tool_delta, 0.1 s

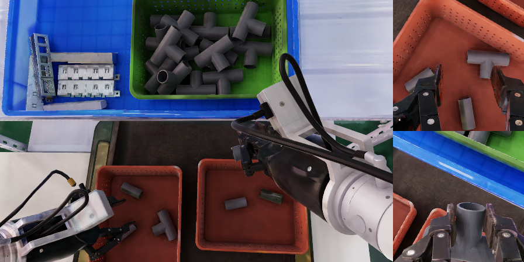R 58 509 138, -33 81 49, 88 8 46, 23. L -185 661 12, 45 86 24, 49 -1 -87, 42. Camera 896, -6 96 27, 100 6 0

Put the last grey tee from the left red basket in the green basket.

R536509492500507492477 L472516516497498503499
